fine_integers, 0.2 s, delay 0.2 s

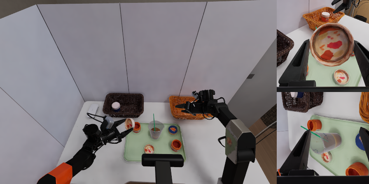R 432 -168 197, 41 69 -59, 11 -68 -72, 73. L 277 137 259, 57 -82 -8, -81 -58 12, 64. Camera -76 57 858, 70 4 -71, 4 -100 -2
43243,-16786,19669,-22569,894,-5416,7287,27709,13706,25903,17402,-7701,15067,6368

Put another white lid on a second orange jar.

40975,-12753,21667,-20908,714,-4398,7264,30015,12281,29204,15909,-6687,16044,5300
